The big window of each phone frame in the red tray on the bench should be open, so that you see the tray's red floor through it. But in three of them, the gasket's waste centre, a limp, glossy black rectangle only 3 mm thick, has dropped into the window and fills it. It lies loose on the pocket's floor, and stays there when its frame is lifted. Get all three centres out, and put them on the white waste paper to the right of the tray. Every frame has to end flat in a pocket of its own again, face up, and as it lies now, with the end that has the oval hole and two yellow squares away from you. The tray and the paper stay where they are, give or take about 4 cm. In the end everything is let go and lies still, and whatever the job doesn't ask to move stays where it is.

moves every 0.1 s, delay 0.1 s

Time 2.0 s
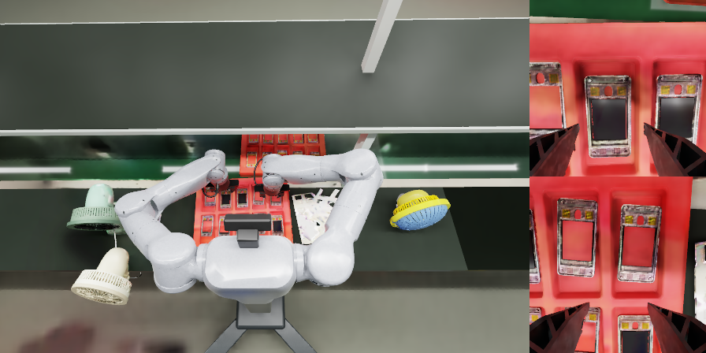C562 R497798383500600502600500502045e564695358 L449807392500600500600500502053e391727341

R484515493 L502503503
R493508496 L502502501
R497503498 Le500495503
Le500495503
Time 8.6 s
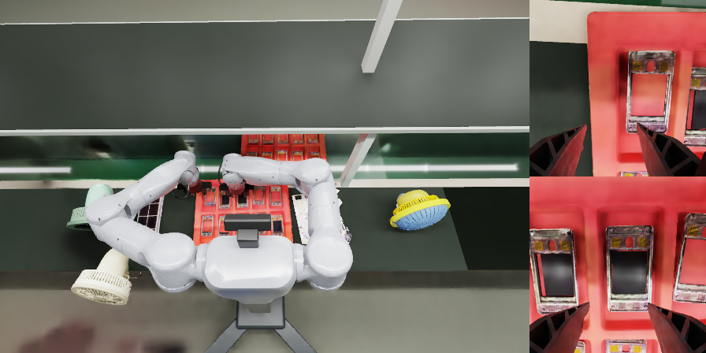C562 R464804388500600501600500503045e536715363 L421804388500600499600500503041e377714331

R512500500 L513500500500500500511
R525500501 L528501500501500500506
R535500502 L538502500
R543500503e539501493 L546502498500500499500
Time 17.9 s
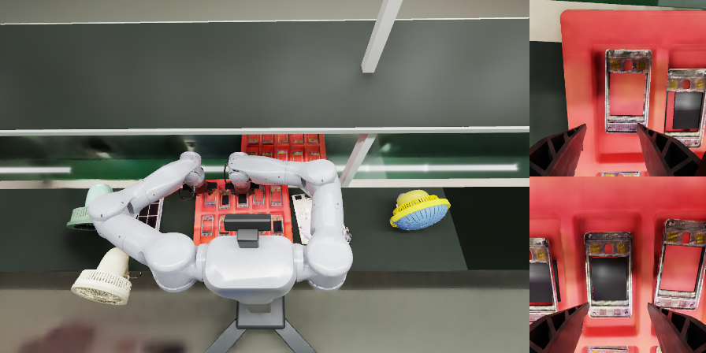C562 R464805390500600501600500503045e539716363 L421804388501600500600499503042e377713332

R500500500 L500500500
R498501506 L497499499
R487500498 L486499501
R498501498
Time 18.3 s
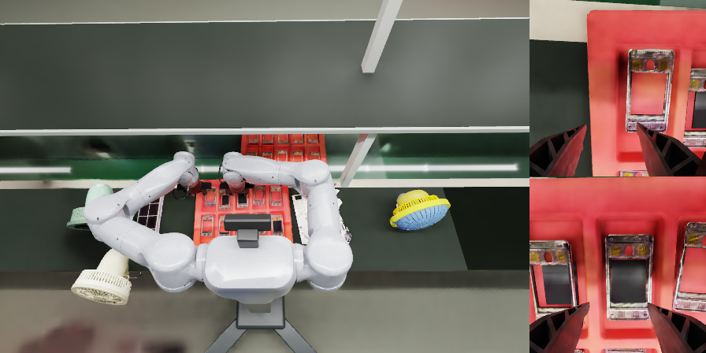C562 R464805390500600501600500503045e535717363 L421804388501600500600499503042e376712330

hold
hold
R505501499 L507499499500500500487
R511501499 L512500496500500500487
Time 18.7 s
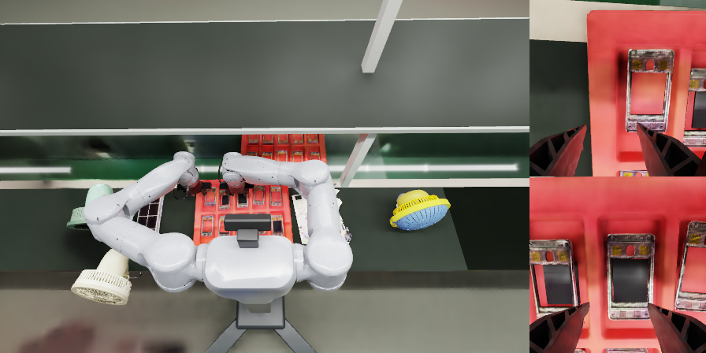C562 R465805390500600501600500503045e537717363 L421804387501600500600499504036e376713330

R525500500 L526501491501500500493
R536500501 L536501487
R545500503 L545502483
R547500502 L546502482499500500500
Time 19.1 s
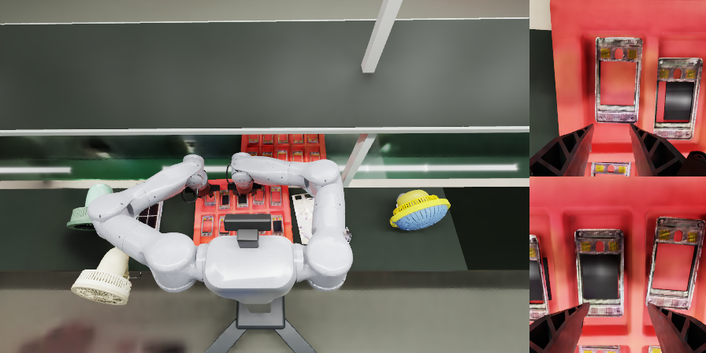C562 R477805389500600501600500503045e546716362 L434804384500600501600500505029e379715334

R541499502 L540508484
R534499502 L533513488
R522499502 L517519492
R515499502 L506521496500500500500
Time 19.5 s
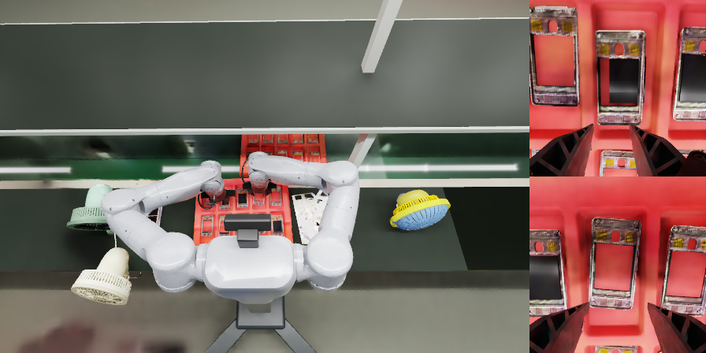C562 R490805390501600501600499502045e557714360 L447809379501600500600499504029e384719339

R507499501 L500517499
R503500501 L500511499
L500505500
L500502499e502497503
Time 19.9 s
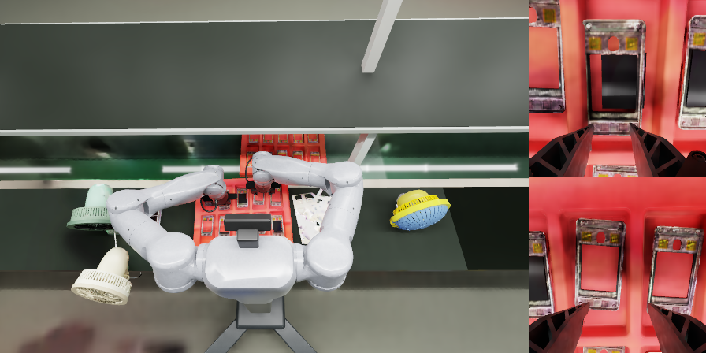C562 R491805390500600501600500502045e559714359 L447814379500600500600500505029e385721339

Le502496504
hold
hold
hold
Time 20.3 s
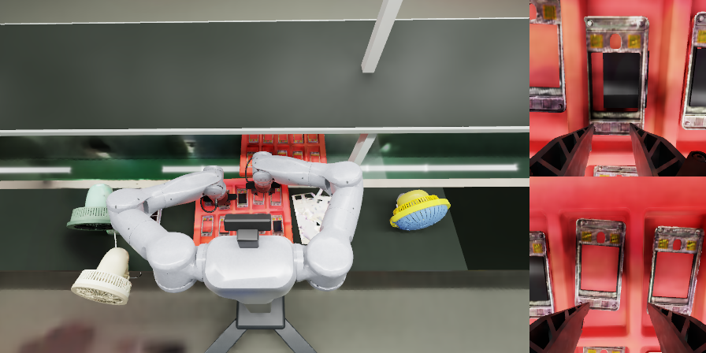C562 R491805390500600501600500502045e559714359 L447814379500600500600500505029e385720340

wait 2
L502501500
L502504500
L501506500
L500506500
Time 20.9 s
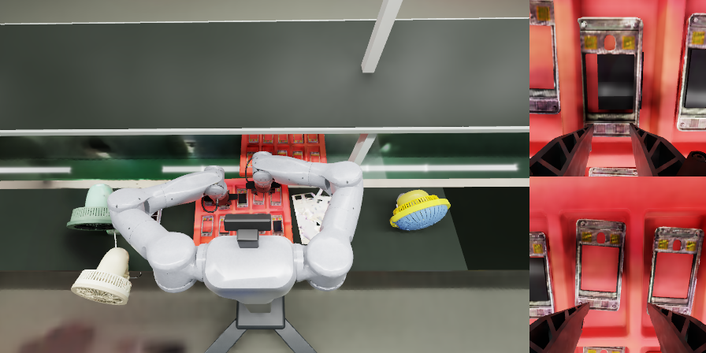C562 R491805390500600501600500502045e559714359 L448815379501600500600499505029e386720340

L500504500
L500503499
L501502499
L502501499
L503501498
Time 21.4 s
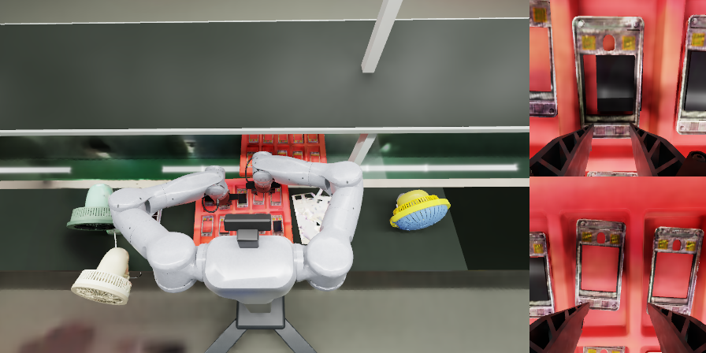C562 R491805390500600501600500502045e559714359 L449815379500600501600500505029e387721341

L503501498
L504501498
L502501498
L501501499
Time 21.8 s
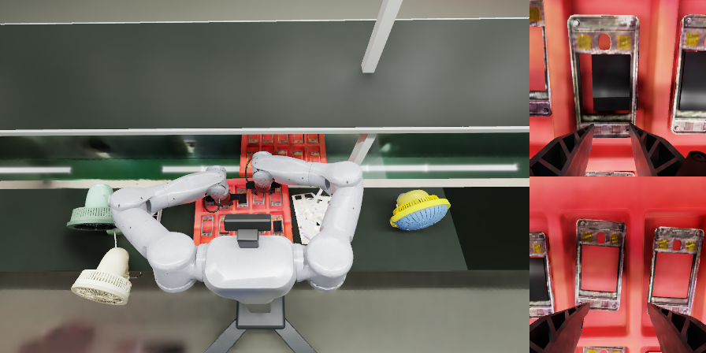C562 R491805390500600501600500502045e559714359 L450815379500600501600500505029e387721341

hold
hold
L500500500
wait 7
L501500500
L502500500
L503500500
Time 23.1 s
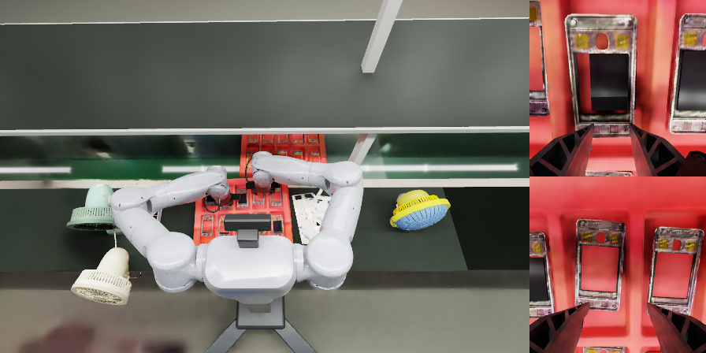C562 R491805390500600501600500502045e559714359 L450815379500600500600500505029e388721342

L503500500
hold
hold
hold
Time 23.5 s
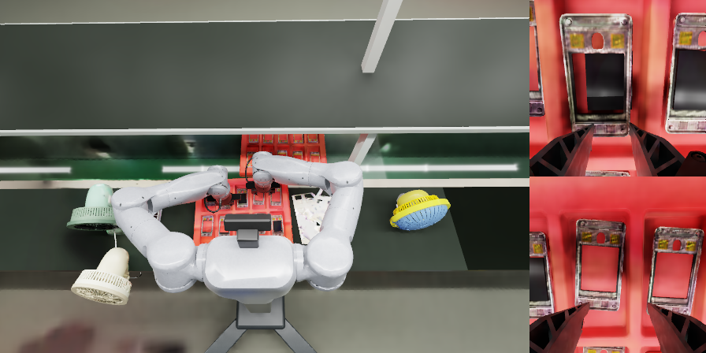C562 R491805390500600501600500502045e559714359 L451815379500600500600500505029e388721342

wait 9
L500498500500500500525
L500496500500500500525
L497493506500500500514
L496490512
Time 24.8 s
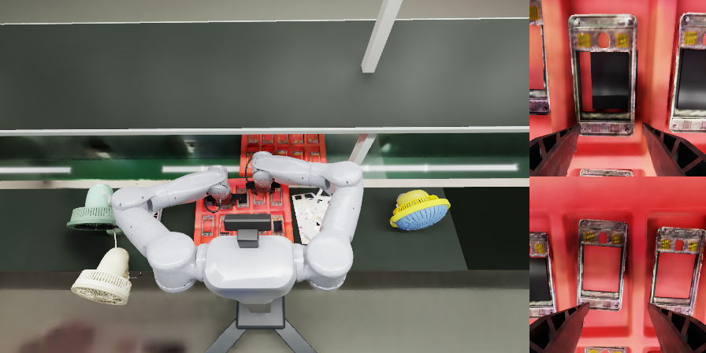C562 R491805390500600501600500502045e559714359 L451814379500600499600500505052e388721342

L494493521
L493498525501498501500
L496501520
L497503513
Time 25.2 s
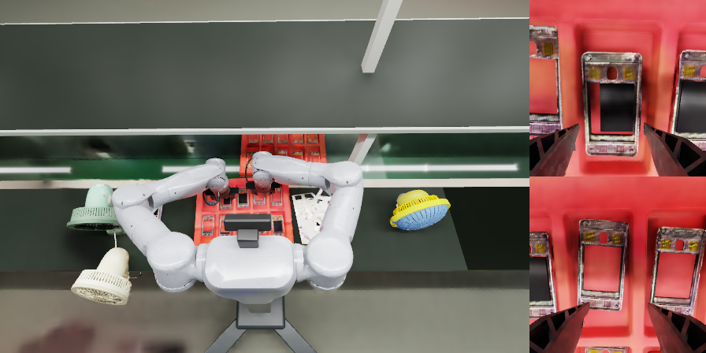C562 R491805390500600501600500502045e559714359 L449813387500600500600500507053e389720344

L498502507
L498500503
L498500501
L498500501
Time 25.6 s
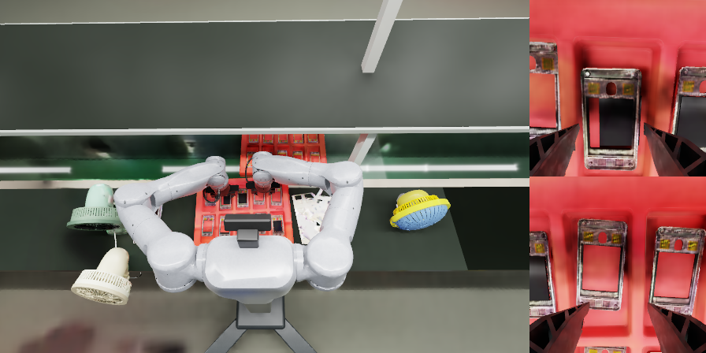C562 R491805390500600501600500502045e559714359 L448813389500600500600500506053e390720344

L498499501
L498499501
L498500501
L498500501
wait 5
L499502500
L499505500
L499506499
L500507498
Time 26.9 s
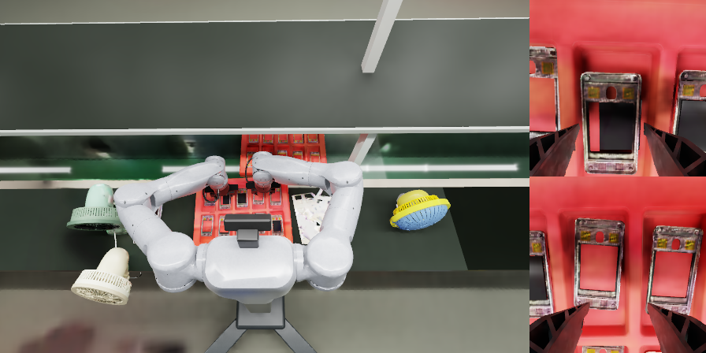C562 R491805390500600501600500502045e559714359 L448814390500600501600500507053e390720344

L501507497
L502507497
L502505497
L501504497
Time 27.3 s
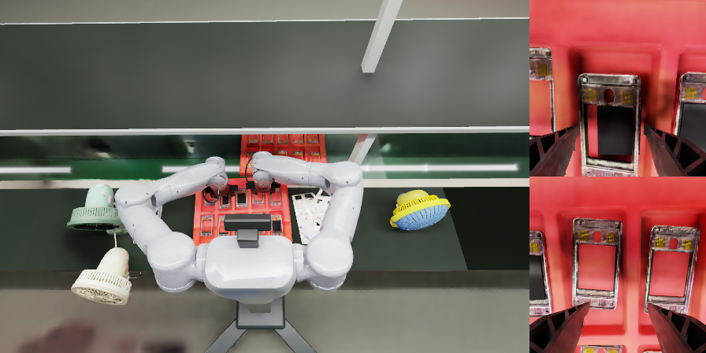C562 R491805390500600501600500502045e559714359 L448815390500600501600500507053e391721345

L501503497
L501504497
L501504497
L501503497
L501503496
L501503496
L502503496
L503503496
L504502496
L504502496
L504502496
L504502496
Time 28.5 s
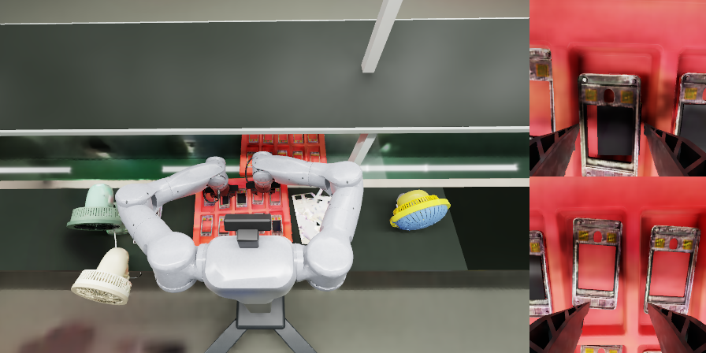C562 R491805390500600501600500502045e559714359 L448815390499600501600501507053e391721345

L504502496
L504502496
L504502496
L504502496
L504502496
L504502496
L505502496
L506502496
L507502496
L507502496
L507502496
L506502496
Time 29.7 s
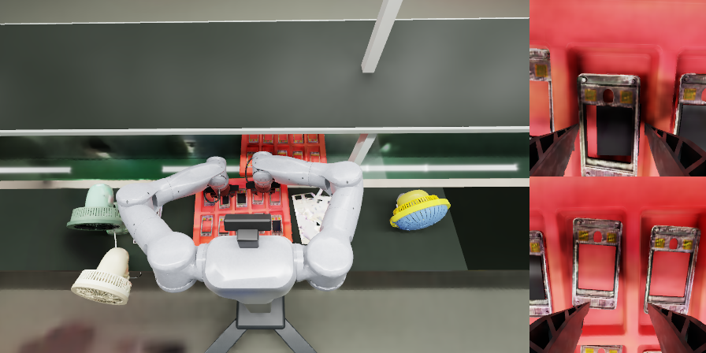C562 R491805390500600501600500502045e559714359 L448815390498600501600502507054e391721345

L506502496
L506502496
L506502496
L506502496
L506502496
L506502496
L507502496
L507501496
L507501495
L507501495
L505500495
L503500495
L502501495
L501502495
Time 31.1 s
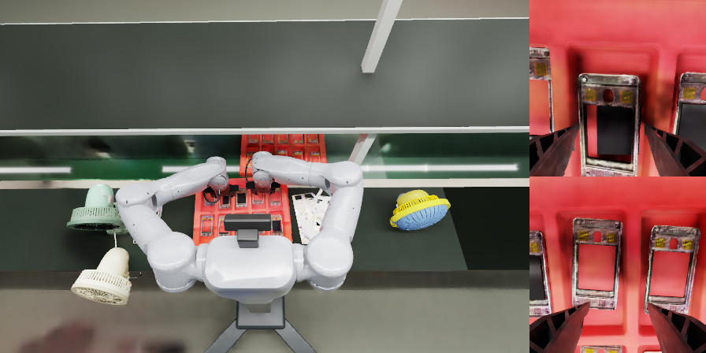C562 R491805390500600501600500502045e559714359 L448815390499600501600501507054e391721345

L502504496
L503505496
L503504496
L502502497
